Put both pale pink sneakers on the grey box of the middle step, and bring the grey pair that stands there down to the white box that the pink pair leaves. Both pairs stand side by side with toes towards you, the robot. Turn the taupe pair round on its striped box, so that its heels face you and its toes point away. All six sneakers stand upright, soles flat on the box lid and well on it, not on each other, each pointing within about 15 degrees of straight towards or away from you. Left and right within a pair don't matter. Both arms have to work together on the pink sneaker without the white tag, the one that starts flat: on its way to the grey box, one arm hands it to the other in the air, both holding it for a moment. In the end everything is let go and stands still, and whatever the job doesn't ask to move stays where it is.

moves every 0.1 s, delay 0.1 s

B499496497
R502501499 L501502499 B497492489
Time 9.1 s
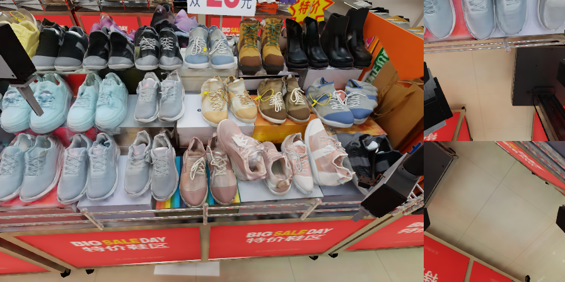C547 R607628315498600498578503563082e646625282 L398570340500600497600500500082e359571323 E500547

R502501499 L501502499 B496488484
B495485482
B495485480
B495485479
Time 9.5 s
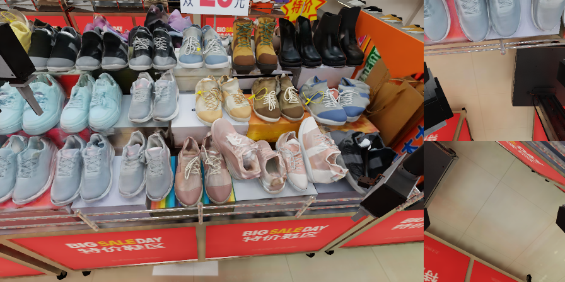C547 R605629312498600498578503562082e643626278 L396571338500600497600500499082e356572321 E500547

B495485479
B494485479
B494484479
B494484479
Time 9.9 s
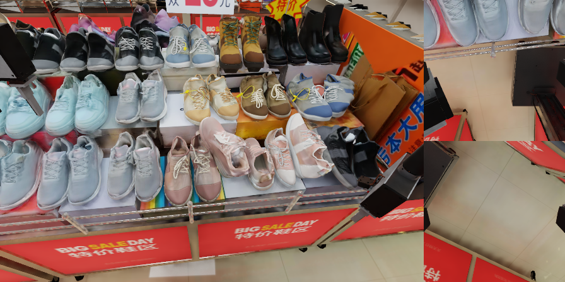C547 R609630309498600498579503561082e647627275 L400572339500600497600500498082e361573322 E500547

B494484479
B495484479
B495485479
B495485479
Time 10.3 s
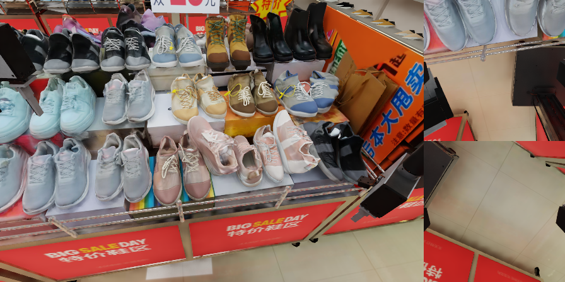C547 R607632309498600498579503562082e645629275 L397574336500600497600500499082e358575319 E500547

B494485479
B494484479
B494484479
B494484479
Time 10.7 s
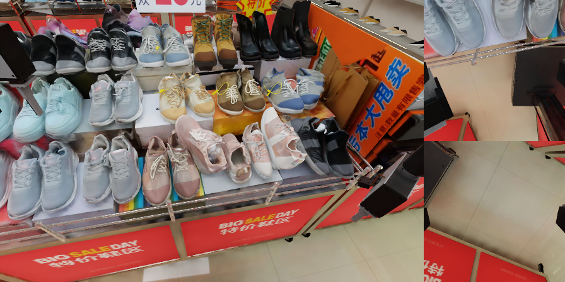C547 R606631308498600498579503561082e644628274 L397573337500600497600500498082e357574320 E500547

B495484479
B495485479
B495485479
B495485479
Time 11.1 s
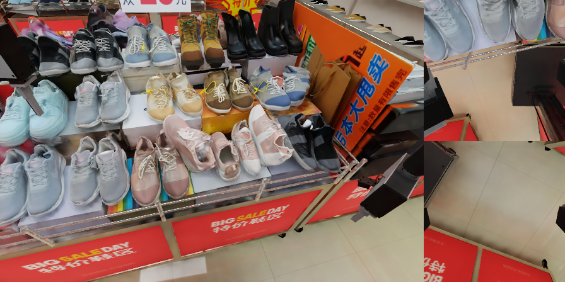C547 R604630310498600498579503562082e642627277 L395572338500600497600500499082e355573321 E500547

B494484479
B494484479
B494484479
B494484479
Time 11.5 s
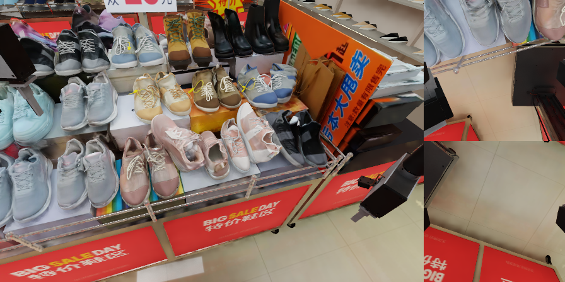C547 R608630306498600498578503562082e646627273 L399572333500600497600500499082e359573316 E500547

B496488484
B497492490
B499496494
hold
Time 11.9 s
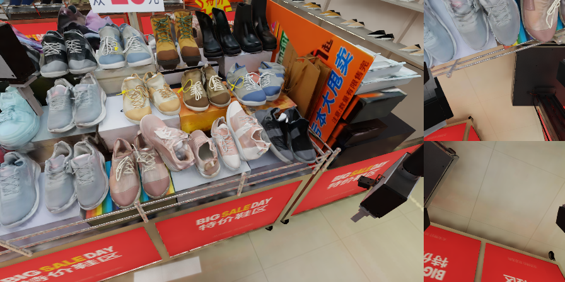C547 R606630309498600498578503562082e644627276 L397572336500600497600500499082e357573319 E500547

hold
hold
hold
E563500
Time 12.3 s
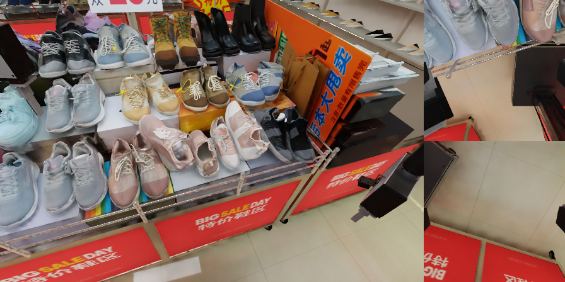C547 R607633310498600498578503563082e646630277 L398575335500600497600500500082e358576317 E503547

E563500
E523500
hold
hold
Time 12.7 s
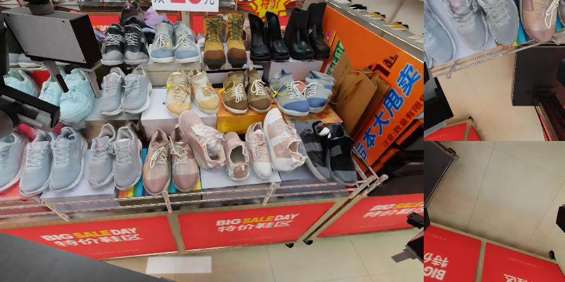C547 R621630283498600498590503544082e651627242 L421572352499600497598500479082e380573344 E513547

L506502500499504500500
L513505500498508500500
L525510499496515500460e504495502
L534513498495522501460e510494504
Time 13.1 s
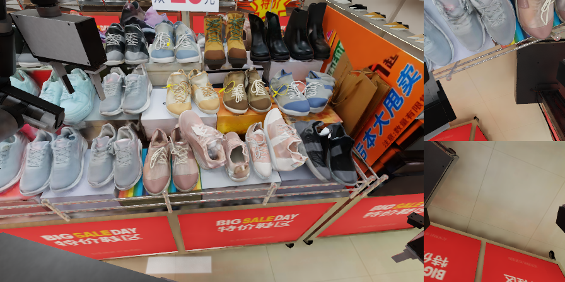C547 R621630282498600498590503544082e651627242 L426574352499600495595499469069e384574345 E513547

L544518498493529503475
L555522497492534503485
L560523496492536504495
L560523496492537505500e556498502
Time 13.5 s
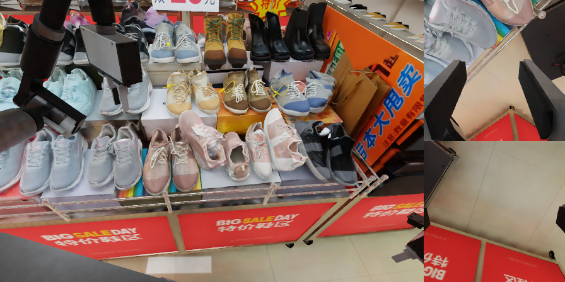C547 R621630282498600498590503544082e651627242 L446582352491599487571497429033e398574346 E513547

L557522496493535506500e553494500
L553520497495533507500
L556522497495535508500
L559522497496536508500
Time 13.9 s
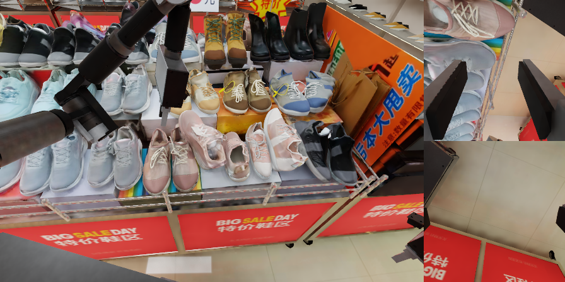C547 R621630282498600498590503544082e651627242 L474593351471595487517492402032e425572345 E513547

L557521496498535508500
L553520497499533509500e560496478
L554520497500533509500e560500474
L556523496500534508500
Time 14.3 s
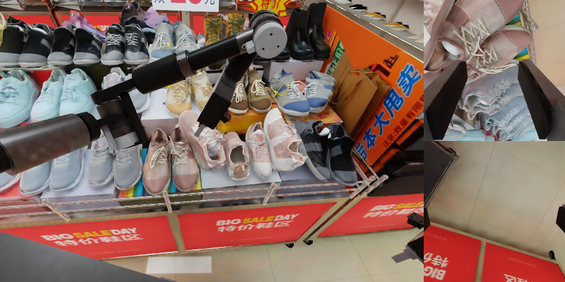C547 R621630282498600498590503544082e651627242 L499602350456590505466489407032e448568338 E513547

L540526499501528507500
L525528502502521506500e522514484
L510526504501512503500e510525489
L499525502500505501500
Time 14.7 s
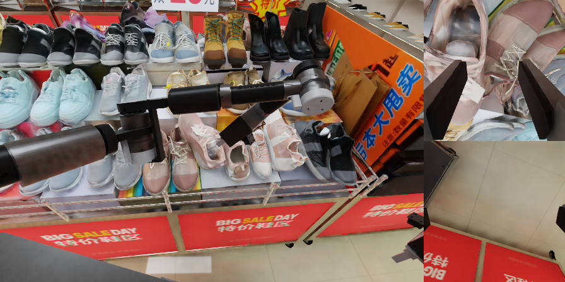C547 R621630282498600498590503544082e651627242 L511614351453586522439487422032e460571331 E513547

L495517503
L494511503e498521496
L496505501e500518495
L499504498
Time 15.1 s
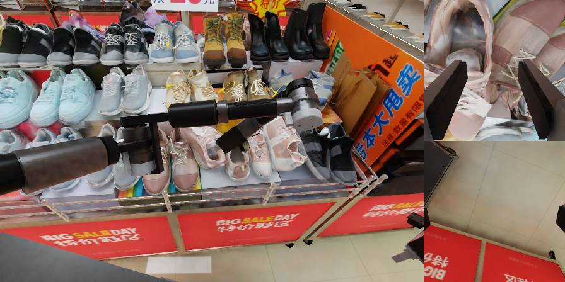C547 R621630282498600498590503544082e651627242 L509619352453585523438486423032e459578330 E513547

hold
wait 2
L499504502500500499500
L498508505500500497500
L494518509500499496500
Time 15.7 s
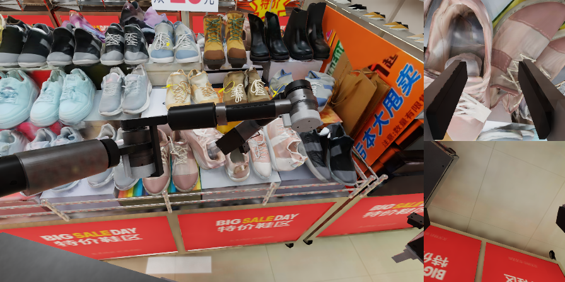C547 R621630282498600498590503544082e651627242 L508621353455586523437487423032e457582329 E513547

L489527512500499495500e484534498
L485531512e484539495
L484535508
L484531508
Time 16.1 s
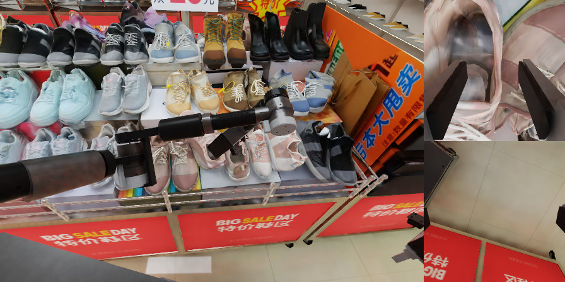C547 R621630282498600498590503544082e651627242 L504631358459588522437490423032e451591329 E513547

L485527507
L489520505e492522492
L492515503e497522490
L497511499
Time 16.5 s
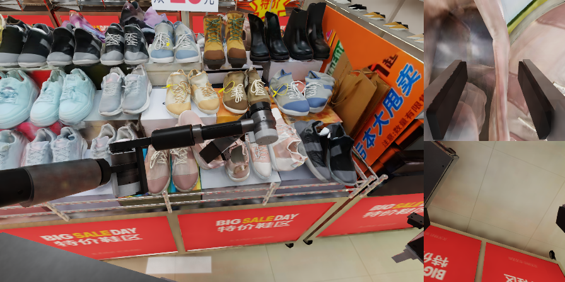C547 R621630282498600498590503544082e651627242 L498642361458588523437490423032e446599329 E513547

L498504500
L499501500499500500469
L500500500499500500469e502505496
L500500500500500500487e502505496
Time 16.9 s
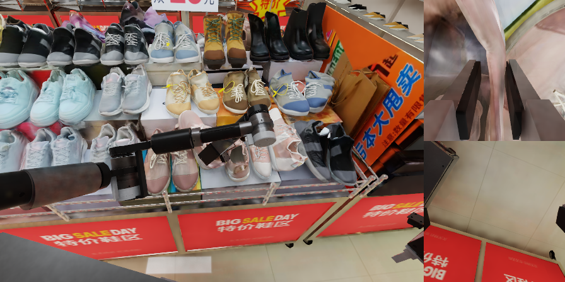C547 R621630282498600498590503544082e651627242 L498643361459588522437490423014e446602327 E513547

L500501499500500500487
L500500500500500500487
L500496500
L500492500
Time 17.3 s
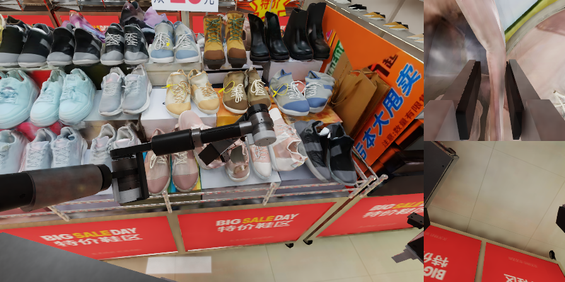C547 R621630282498600498590503544082e651627242 L498643361459589522437489423014e446602327 E513547

L500488497501504498490
L499486494501508496490
L498490491501514493490e483518497
L497496489501518491490e476525495
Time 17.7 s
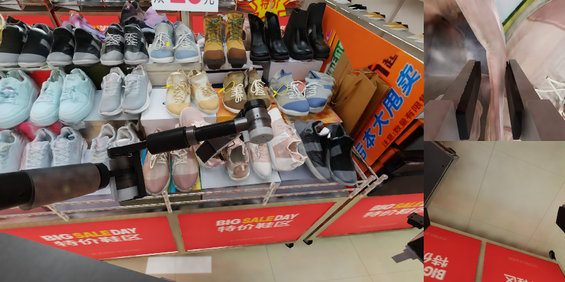C547 R621630282498600498590503544082e651627242 L498637358468590528427494432014e441605328 E513547

L496500487500519490490
L495499489499520490490
L494499491499519491490
L494499493499517492490e474520493
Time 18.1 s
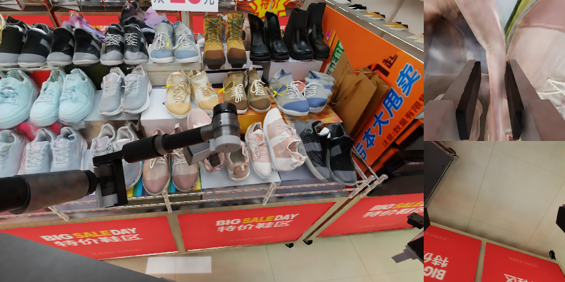C547 R621630282498600498590503544082e651627242 L497637354488594532411504454014e430612327 E513547

L495499495499512494490e485520489
L497500497499507496490
L499500499499504498490
Le501504496
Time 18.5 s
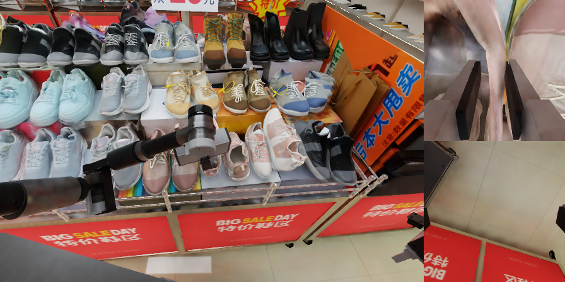C547 R621630282498600498590503544082e651627242 L495637351501595531405510470014e423618325 E513547

Le503504496
hold
hold
hold
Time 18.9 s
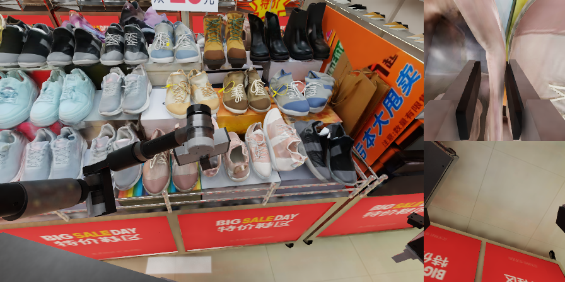C547 R621630282498600498590503544082e651627242 L495637351501595531405511470014e423618325 E513547

hold
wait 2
L500500499498500500490
L500501498496500499490
L500501497492500498490
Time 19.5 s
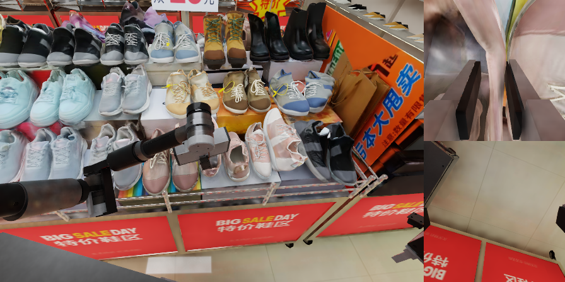C547 R621630282498600498590503544082e651627242 L495637351501596529405510470014e424619324 E513547

L500502495488500497490e508507492
L501504495485500496490e507506492
L501506494482500496490
L500507498482499496490
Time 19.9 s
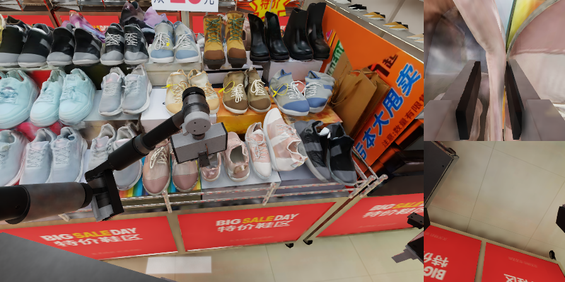C547 R621630282498600498590503544082e651627242 L496639349507600507405508469014e425620322 E513547

L500508500482500496490
L500509500485500497490e494495505
L500510501489499498490e492495507
L498509502493500499490
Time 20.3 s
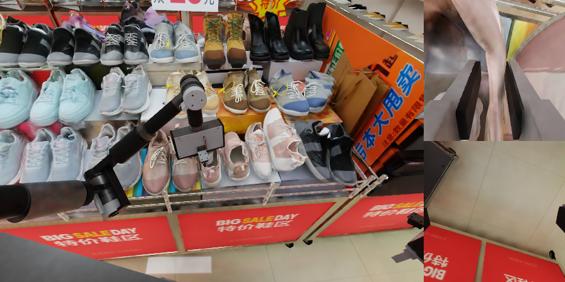C547 R621630282498600498590503544082e651627242 L496643348510598484406505466014e425620323 E513547

L500507501496500499490
L500504501
L500503500
hold
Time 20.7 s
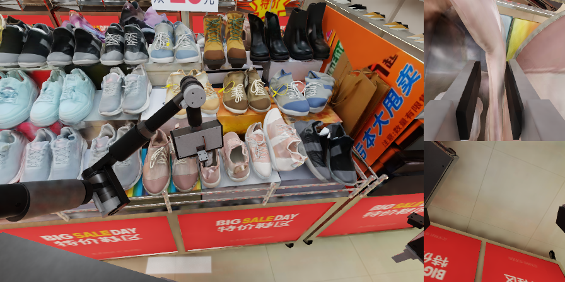C547 R621630282498600498590503544082e651627242 L496645349511598482406504466014e424619323 E513547

Le497497503
Le497497503
hold
hold
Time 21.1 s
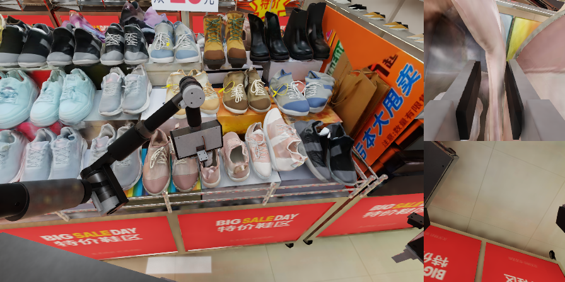C547 R621630282498600498590503544082e651627242 L495645350512598481406505466014e423619323 E513547

hold
hold
hold
L500500499500500500519
L500500499500500500519
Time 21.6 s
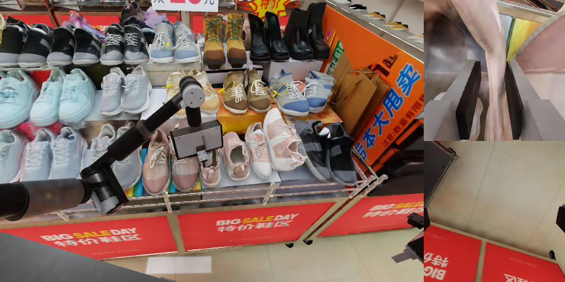C547 R621630282498600498590503544082e651627242 L495645349512598481406505466026e423619323 E513547

L500500500500500500506
hold
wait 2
L499494501
L498488502
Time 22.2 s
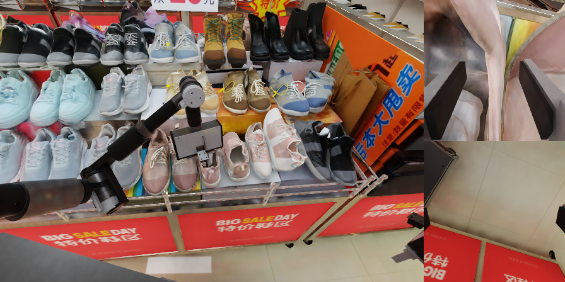C547 R621630282498600498590503544082e652627242 L495645349512598481406505466033e423619324 E513547

L498478505
Re515490495 L497470507
Re518488494 L494458510500498500500e500473519
R502500499 L491450513500496500500e499467523
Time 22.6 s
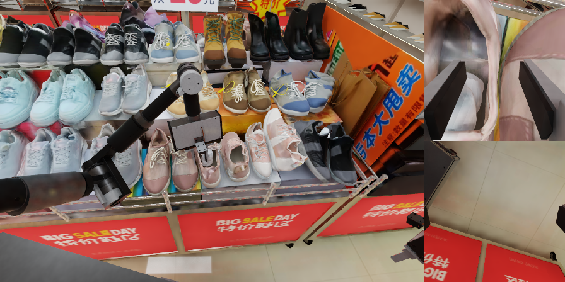C547 R621630282498600498590503544082e654626241 L494632351511597480406504465033e424612328 E513547

L487453520499489499540
L484458524498482499540
Re518487494 L477461530498471498523
Re518486494 L471462536497462497509
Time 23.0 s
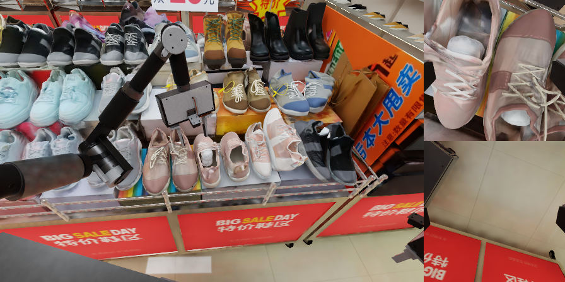C547 R620630283497600499590503544082e655624241 L486613361518597482421504439080e423602335 E513547

R497498502500501500500 L469465537496460496500e481487509
R488497507502501501500 L470468537497460496500e480488509
R475494516504502502500 L466470539498458496500
R464492523505504503500e489494529 L464469540498457495500
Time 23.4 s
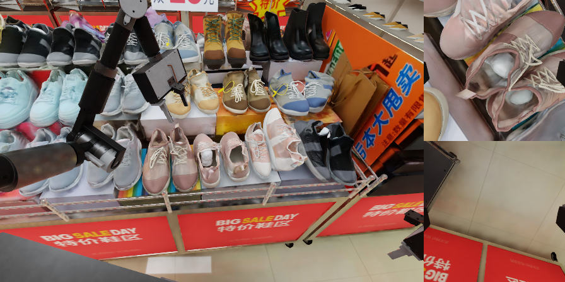C547 R617629285497600500591503542082e655623243 L474601376530595492465503406082e417598338 E513547

R452488530508504503500e482492538 L462476538499460494500
R444485535509505503500 L461481536500463495500
R442485536509505503500 L456487537501463496500
R443487534509504503500 L452491539502463496500e473501501
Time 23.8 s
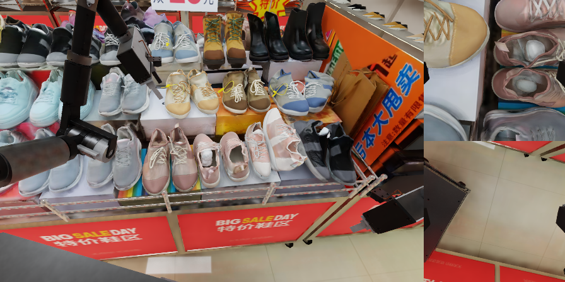C547 R597624298494599512594502535082e643622260 L457591393536592512527502404082e411596339 E513547

R445487533508504503500 L451494538502465495500e472501500
R445487533508504503500 L451495536502466496500
R445487533509504502500 L451495536502464497500
R445487533509504502500 L449494539503463497500
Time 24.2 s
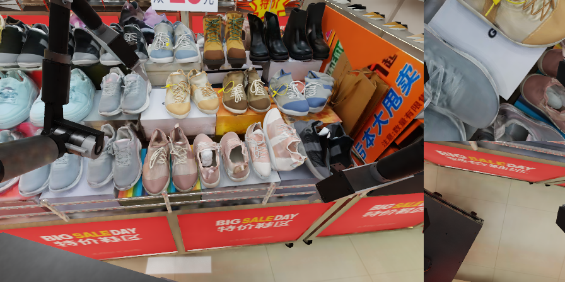C547 R571617315492596528597501526082e624618276 L434587412527589538579502438082e401596339 E513547

R445488532508504502500e457491523 L451495537503465498500
R445487533508505502500e453492519 L454496534503467498500e484493502
R444488533509504502500 L461501532503472498500e484495501
R446489533509504501500 L463508532503476500500
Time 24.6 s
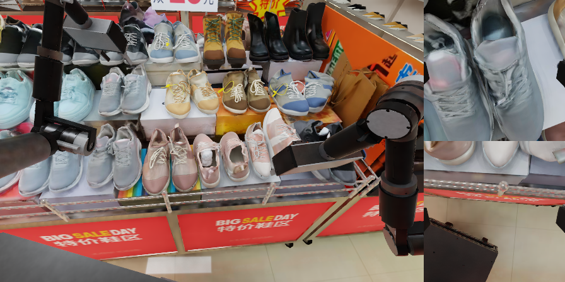C547 R548611330492591541598501518082e605614285 L413586427508586551599500485082e396595340 E513547

R453498532507503500500 L475512524502485500500
R459507532506503500500e468502500 L485515517500493500500
R473516525504502501500e476512492 L492513511500497500500
R481523516 L496510506
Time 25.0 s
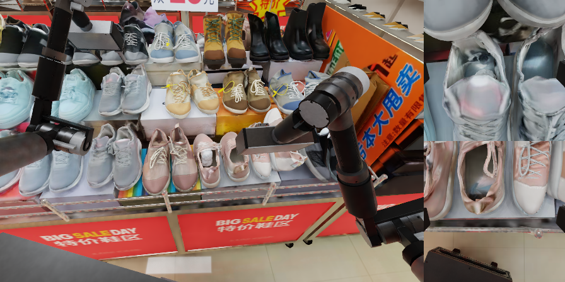C547 R531612343494587549599500513082e592613287 L406591436500585553600500500082e394594340 E513547

R492519512 L499506502
R496513508
R499507505e501505496
R500504502e501503497
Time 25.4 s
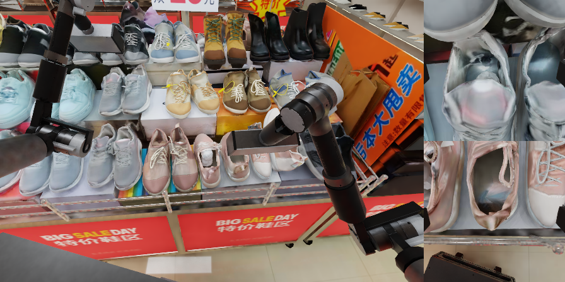C547 R529617347494587549599500513082e590616285 L406592437500584554600500500082e393595339 E513547

R498503502
R499502502
R499502502
R499502502
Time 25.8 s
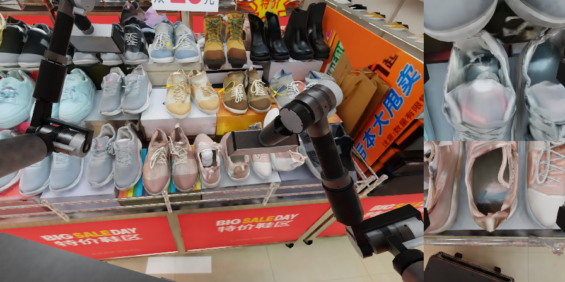C547 R529617346494587549599500513082e589617284 L406592437500584554600500500082e393595339 E513547

hold
hold
hold
hold
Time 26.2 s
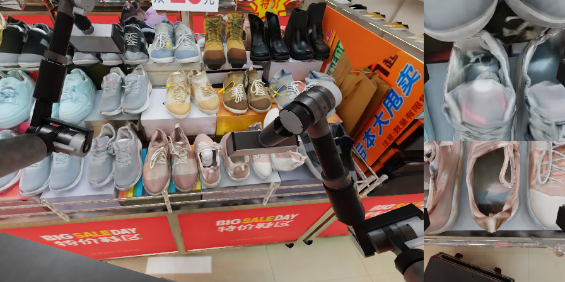C547 R529618347493587549599500513082e590617284 L406592437500584554600500500082e393595339 E513547

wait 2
R500504501 L496501499500499500500
R500508502 L492502498500498500500
R499517504500499499500 L490511501500497500500
R499524507 L488520504
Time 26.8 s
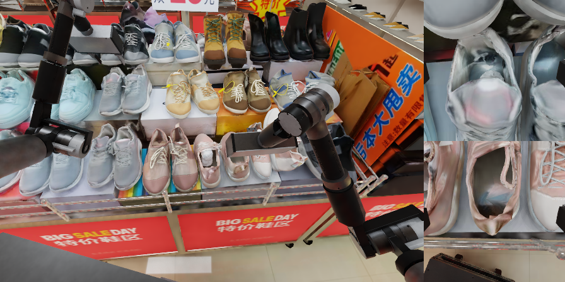C547 R528621348493586550599500514082e590619282 L404594437498584554600501502082e392597338 E513547

R499530508e500518484 L492528508
R499533509e499519483 L497533512
R499535509 L499532512
R499535509 L499529511
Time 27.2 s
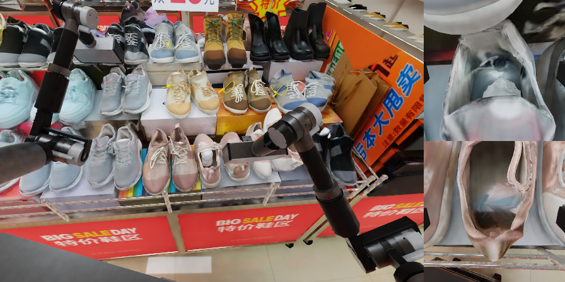C547 R528633352493586550599500514082e591624278 L401605441498584554600500503082e391601336 E513547

R499529508 L499522509
R499523508 L500515507e495501499
R500516506 L500508504e495499500
R500511504 L498503501
